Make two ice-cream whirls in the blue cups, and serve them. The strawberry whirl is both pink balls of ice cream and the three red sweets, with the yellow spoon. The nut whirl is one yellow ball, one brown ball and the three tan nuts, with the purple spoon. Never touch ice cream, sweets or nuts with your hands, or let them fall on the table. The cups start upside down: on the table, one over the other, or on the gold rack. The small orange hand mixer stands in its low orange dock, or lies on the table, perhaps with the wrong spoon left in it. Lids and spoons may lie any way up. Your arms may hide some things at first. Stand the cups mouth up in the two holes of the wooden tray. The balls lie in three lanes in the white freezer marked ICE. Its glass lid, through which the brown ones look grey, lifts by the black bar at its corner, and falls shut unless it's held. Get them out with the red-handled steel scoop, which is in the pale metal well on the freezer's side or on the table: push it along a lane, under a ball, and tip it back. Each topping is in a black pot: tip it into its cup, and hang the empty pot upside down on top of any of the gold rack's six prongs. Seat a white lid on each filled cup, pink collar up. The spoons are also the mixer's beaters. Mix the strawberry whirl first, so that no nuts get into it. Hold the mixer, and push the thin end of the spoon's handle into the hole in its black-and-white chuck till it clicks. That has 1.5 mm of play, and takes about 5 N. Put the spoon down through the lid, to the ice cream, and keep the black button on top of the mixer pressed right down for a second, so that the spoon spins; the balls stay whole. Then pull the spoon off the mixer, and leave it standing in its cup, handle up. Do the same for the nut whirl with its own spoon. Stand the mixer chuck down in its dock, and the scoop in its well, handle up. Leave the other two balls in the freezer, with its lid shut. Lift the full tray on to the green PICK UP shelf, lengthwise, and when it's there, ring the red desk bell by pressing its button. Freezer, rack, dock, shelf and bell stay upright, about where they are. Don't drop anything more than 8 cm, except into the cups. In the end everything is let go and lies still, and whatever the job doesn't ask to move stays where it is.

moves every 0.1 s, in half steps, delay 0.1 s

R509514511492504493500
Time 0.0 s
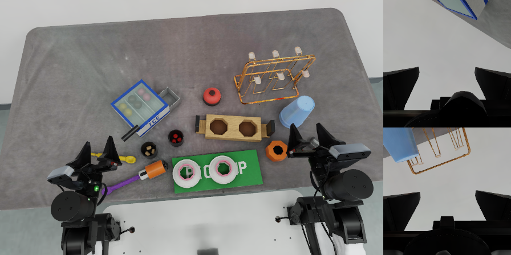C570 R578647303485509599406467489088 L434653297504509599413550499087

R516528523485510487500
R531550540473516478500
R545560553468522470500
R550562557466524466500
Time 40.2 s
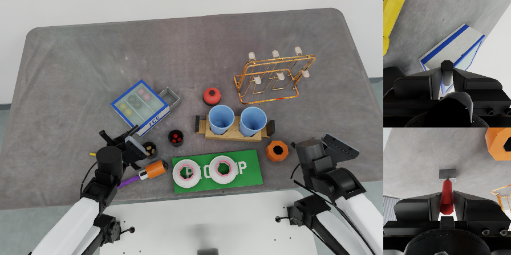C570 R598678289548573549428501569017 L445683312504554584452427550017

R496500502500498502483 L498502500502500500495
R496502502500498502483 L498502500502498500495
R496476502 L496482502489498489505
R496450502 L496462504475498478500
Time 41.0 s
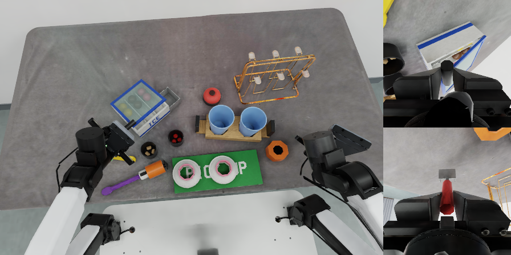C570 R595663292543574552423499564017 L443674313518570569439452564017

R396438549499456508490 L479444521464500466500
R393438545499454508490 L476448522464500466500
R387442539499456508490 L472450528464500466500
R383444534499456508490 L468454530464500466500
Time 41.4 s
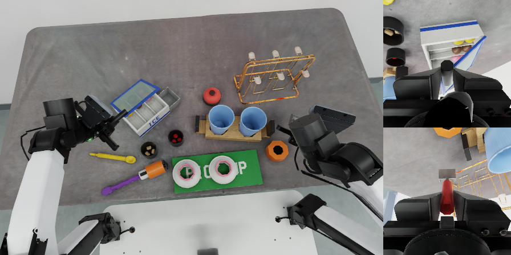C570 R576651301522577560408495540017 L439664317536579550431486571017

R380452532498456506490 L466458534464500466500
R378456532498456504490 L464462536464500466500
R373466534498456502490 L466468534468502468500
R369470535498456502490 L468474532472502470500
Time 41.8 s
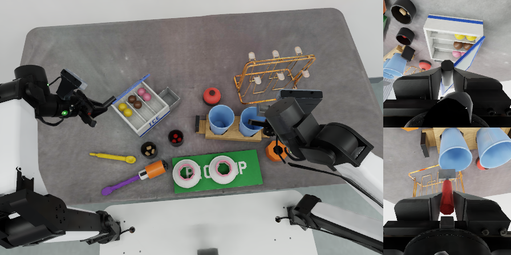C570 R553643307502579561401494512017 L433657324554578530431521569017

R367480537500456500490 L483486517485502483500
R369490539500456500490 L496494504496502494500
R371500543500458498490
R371508547502458498490
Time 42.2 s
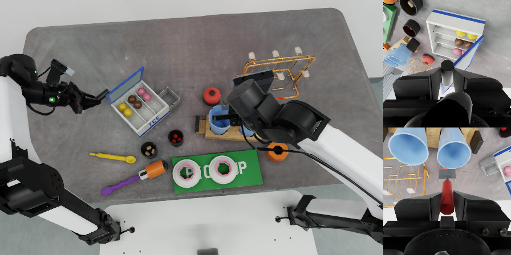C570 R528641315487581556401495484017 L429655327562575523434534567017

R369518545504458498490
R369522543504456500490
R369528539504456500490
R371534535504458500490
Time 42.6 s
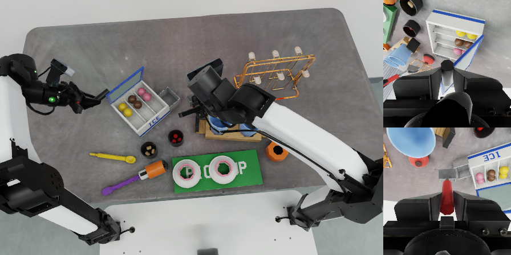C570 R505647323475583551409498458017 L429655327562575523434534567017

R378540530506460500490
R386542524506462502490
R413532518506470502490
R433522514506476504490
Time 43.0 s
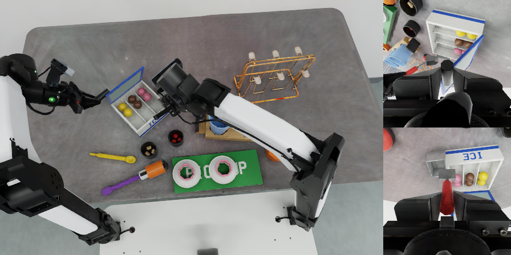C570 R484656329465583544422500438017 L429655327562575523434534568017

R461506509506488504490
R478496507504494504490
R488492503
R490496503
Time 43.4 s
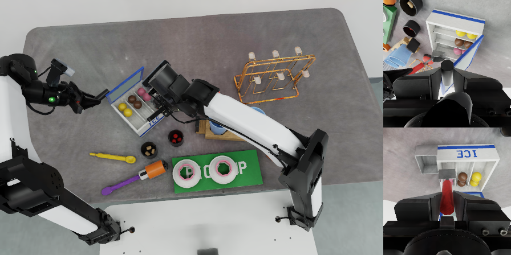C570 R479658330462582543427501432017 L429655327562575523434534568017

R490500503
R490500501
R492498501
R494496502
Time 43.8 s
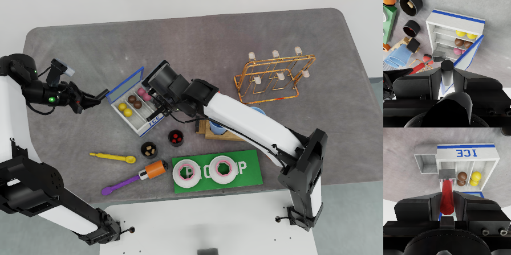C570 R478658330461582543427501432017 L429655327562575523434534568017

R496498502
hold
hold
hold
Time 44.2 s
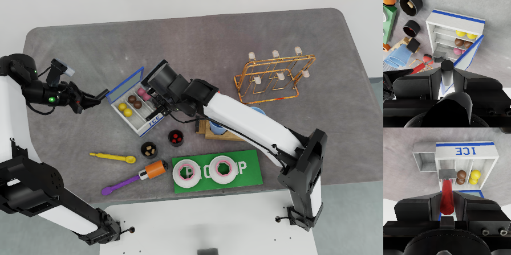C570 R477658330461581543427501432017 L429655327562575523434534568017

hold
R498512500
R498522498
R498528498
R498526498498502502490
R500516502
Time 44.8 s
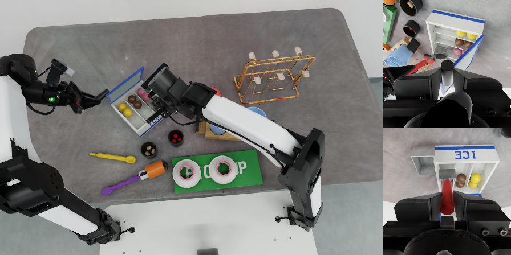C570 R477661330460581543427501431017 L429655327562575523434534568017

R504512502
R508508505
R510506507
R508514505
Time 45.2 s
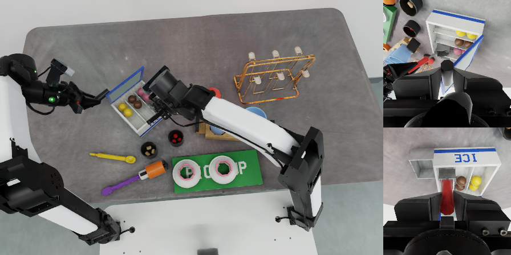C570 R477664330460581542427500432017 L429655327562575523434534568017

R504524502
R500530502
R496530502
R487522513502500500490
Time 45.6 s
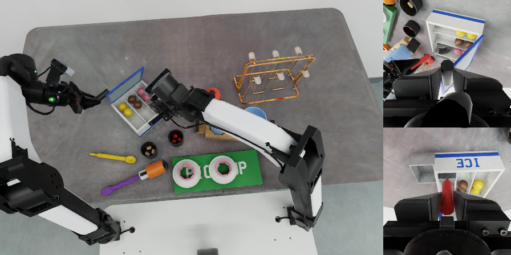C570 R477668331460581542427499432017 L429655327562575523434534568017

R481516521504500500490
R476508524
R478506527504502502490
R480508527
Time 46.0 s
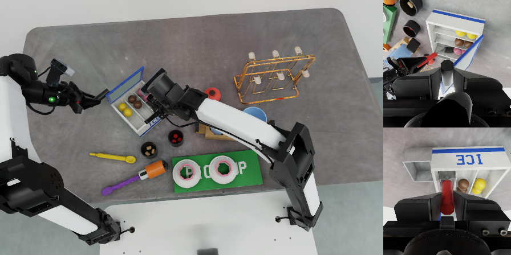C570 R473671334459580544427500432017 L429655327562575523434534568017

R480506527502500504490
R491506515
R500504506
R508508495511500509490
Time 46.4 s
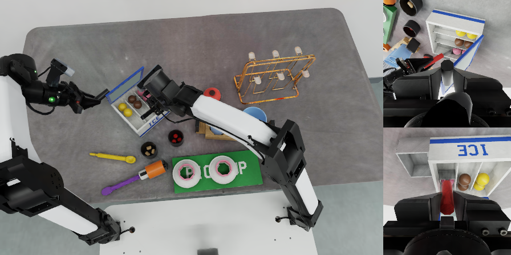C570 R470672338457579545427499432017 L429655327562575523434534568017

R517514487523500520490
R521514481528502526490
R521514481530502528490
R519480483524502524490
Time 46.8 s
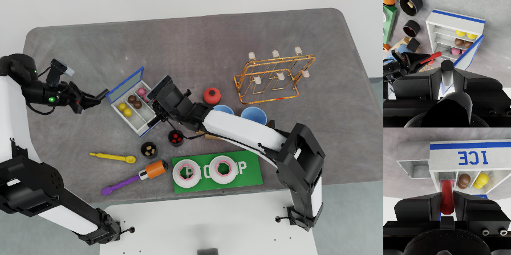C570 R473675334448565555427499432017 L429655327562575523434534568017

R517446483519502517490
R515424487515502513490
R513420491515502513490
R510456495510502507490
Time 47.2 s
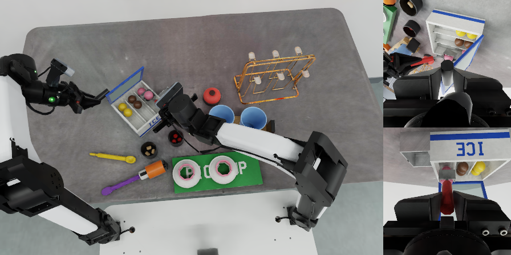C570 R476667331442553561427499432017 L429655327562575523434534568017

R506486498
hold
hold
hold
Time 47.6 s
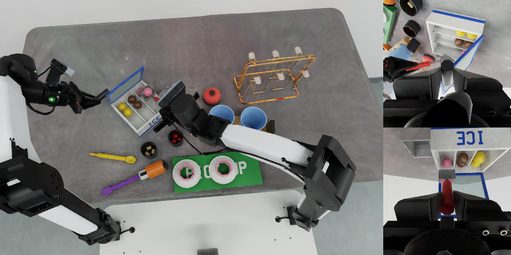C570 R477663330441551563427500432017 L429655327562575523434534568017

hold
R500496500
R500496500
hold
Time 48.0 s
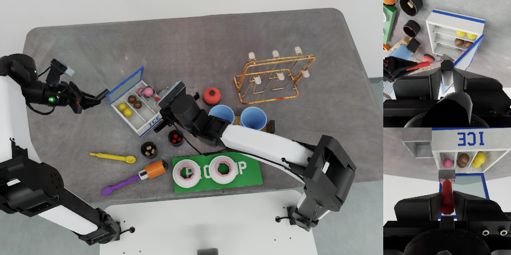C570 R477664330441551563427500432017 L429655327562575523434534568017

hold
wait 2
R517486491498504500490
R533474482498508500490
R560458468498514500490
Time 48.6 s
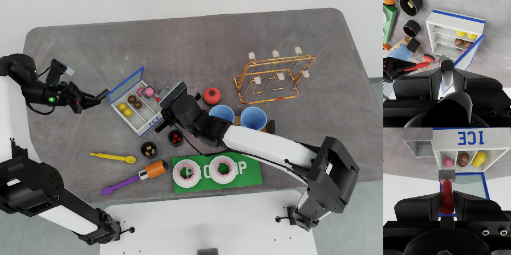C570 R479661329442550564426500433017 L429655327562575523434534568017

R579456459498520500490
R591462452496524498490
R598470450494524498490
R604484449494526498490
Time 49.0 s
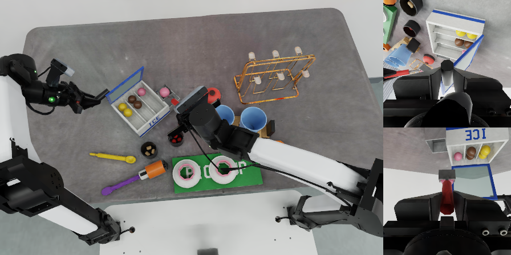C570 R494651320449550570419499442017 L429655327562575523434534568017

R606492447496526498490
R608502449498528496490
R610506451498528496490
R611510453498528498490
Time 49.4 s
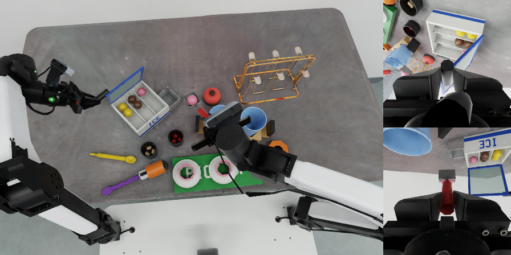C570 R513649310461550577411499455017 L429655327562575523434534568017

R611512453498528498490
R612512451498528496490
R614510450498530496490
R616510448498530496490
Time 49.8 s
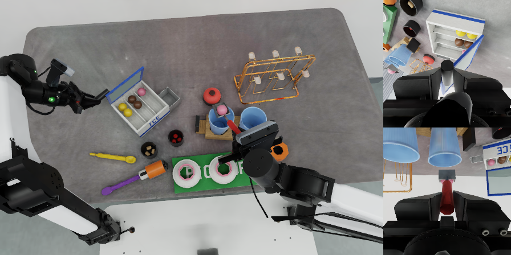C570 R533649299472550582405498469017 L429655327562575523434534568017

R618508450498530496490
R594502472487526491490
R573494493473520488490
R537484513457512489490
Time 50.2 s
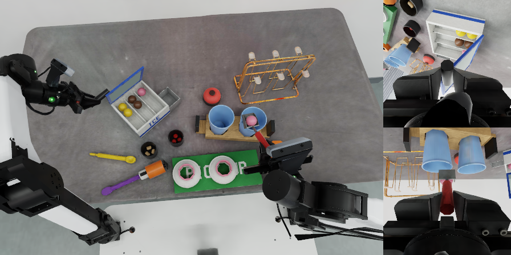C570 R550649292485555582401498484017 L429655327562575523434534568017

R514484523447504488490
R502486526441496486490
R502484524441494486490
R503488518445494488490
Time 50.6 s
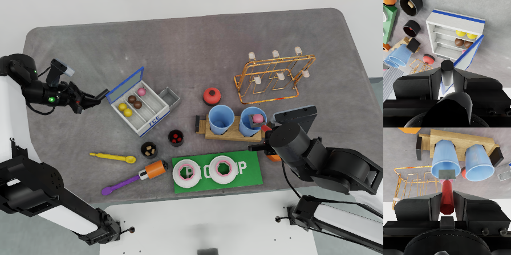C570 R552643299492579561401498489017 L429655327562575523434534568017

R505490512451496491490
R508496499468496492490
R509502491484496495490
R509502487492498495490
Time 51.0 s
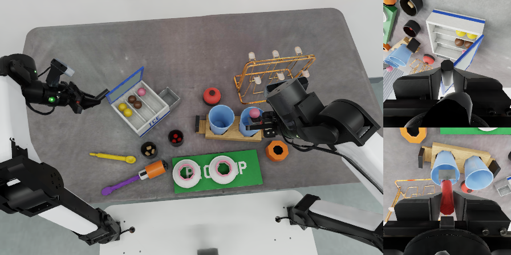C570 R551641303494592540401499488017 L429655327562575523434534568017

R509502493
R509504493
R507502492
R505498484514500501490
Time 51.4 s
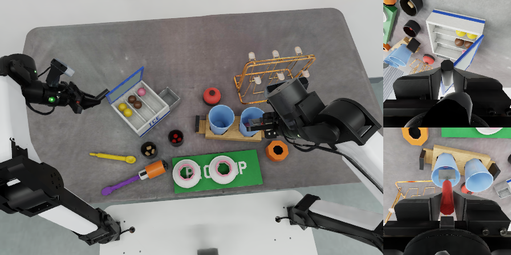C570 R552641303495592538401500487017 L429655327562575523434534568017

R502492476532500504490
R460494501532492504490
R418500533524486504490
R390508551514480505490
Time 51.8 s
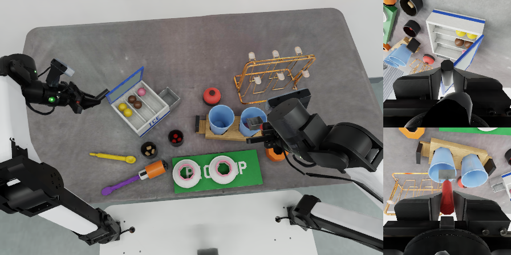C570 R547640300491586551402500482017 L429655327562575523434534568017

R388504553508478505490
R384500556506474504490
R382502554504472504490
R382508552504472502490
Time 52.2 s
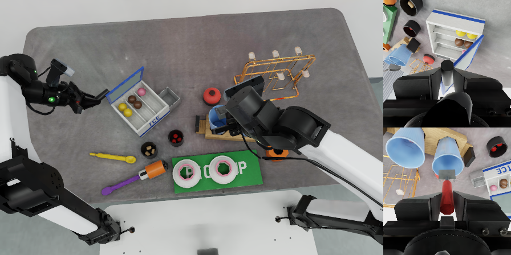C570 R526643310482584552405500467017 L429655327562575523434534568017

R384512550504474502490
R384520548504474502490
R385526546504472502490
R387536545504472502490
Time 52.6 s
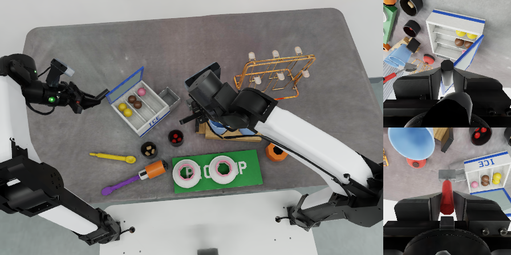C570 R504646320474583549412500452017 L429655327562575523434534568017

R387540543502472502490
R391538543502474502490
R395536541502474504490
R418526531502480502490
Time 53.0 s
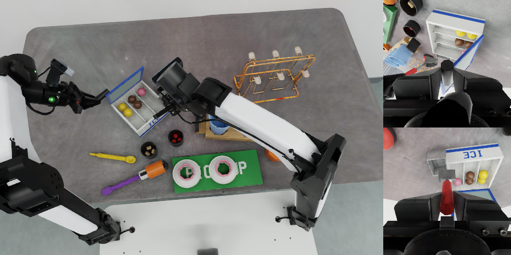C570 R484654329465582545421500438017 L429655327562575523434534568017

R438520522502484502490
R467510510502492500490
R486508501
R494504498
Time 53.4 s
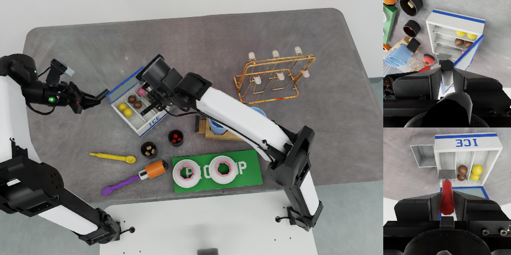C570 R474657333461582543426500432017 L429655327562575523434534568017

R496504500
R496504500
R496504500
R496504500
R498502502
R498500502
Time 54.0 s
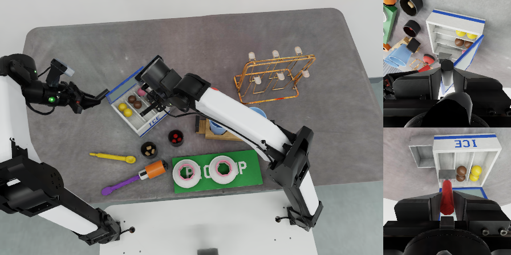C570 R474657333461582543427501432017 L429655327562575523434534568017

hold
hold
hold
R500512500
R500524500500498502490
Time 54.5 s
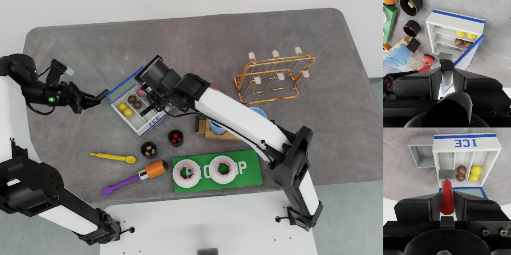C570 R473658333461582543427501432017 L429655327562575523434534568017

R500526500
R500518500
R502506504
R504502506
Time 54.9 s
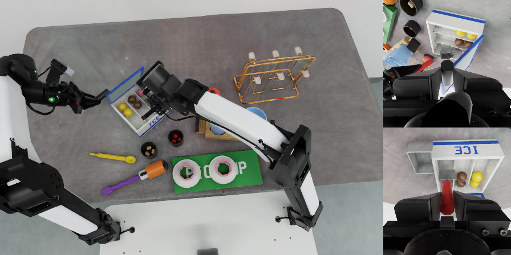C570 R473663333461582542427501431017 L429655327562575523434534568017

R506502506
R508502505
R504512502
R502522500
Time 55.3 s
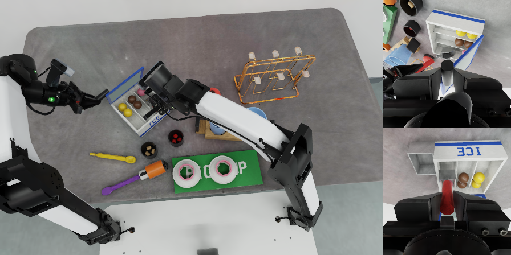C570 R474665334461582542427500431017 L429655327562575523434534568017

R498530502
R494532504
R483520515
R474516524502500502490
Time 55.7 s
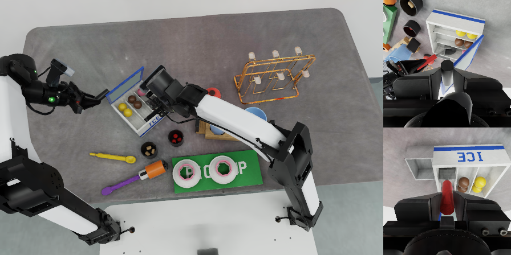C570 R473670335460581542427500431017 L429655327562575523434534568017

R472508530504500502490
R474506530504500502490
R476506530
R476506528502500502490
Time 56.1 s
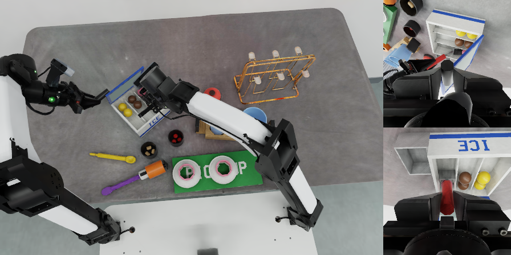C570 R467672340459580544427501431017 L429655327562575523434534568017

R489504519
R497502508
R509508493509500511490
R517514485521500521490
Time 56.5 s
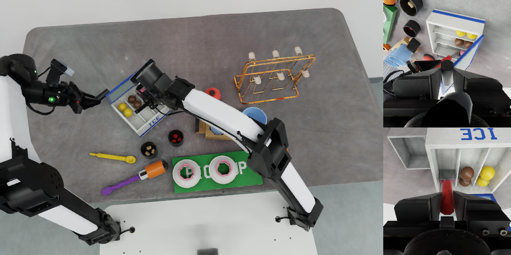C570 R465673343457578546427501431017 L429655327562575523434534568017

R519514481528500528490
R517514479532500530490
R515478481524500524490
R515444483519500517490
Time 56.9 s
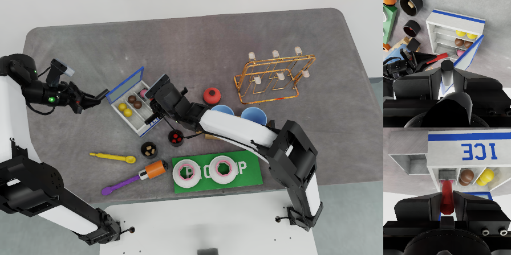C570 R470676338446562557427500431017 L429655327562575523434534568017

R513422487515500515490
R509416489515500515490
R507450492507500509490
R502482496
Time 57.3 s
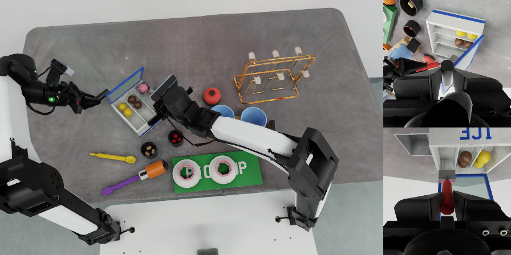C570 R472664335441552562427500431017 L429655327562575523434534568017

hold
hold
R517494489500504500490
R529490480500508500490
R553476463500516502490
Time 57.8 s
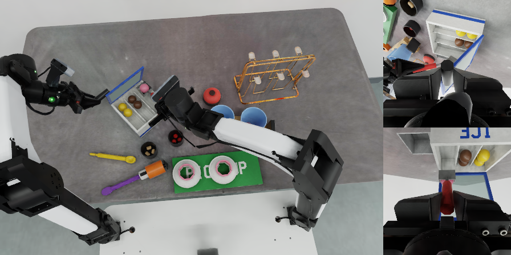C570 R474664334442552563427501432017 L429655327562575523434534568017

R571468451500520504490
R586464444500524504490
R590466442500526502490
R594468440500528502490
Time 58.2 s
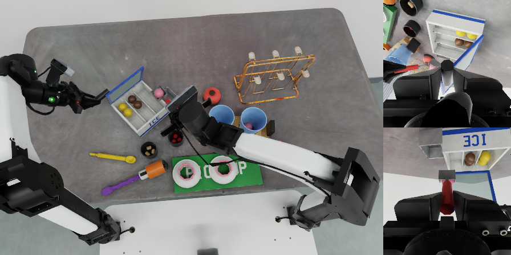C570 R488658324450551570419500441017 L429655327562575523434534568017

R596470440500530500490
R594474438496530500490
R595476434494530500490
R597480434494530498490
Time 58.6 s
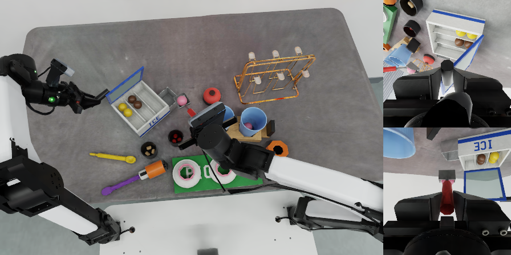C570 R505651311462552577411500455017 L429655327562575523434534568017

R603482435494532498490
R610486443498532498490
R616486450500530498490
R621492460504528496490
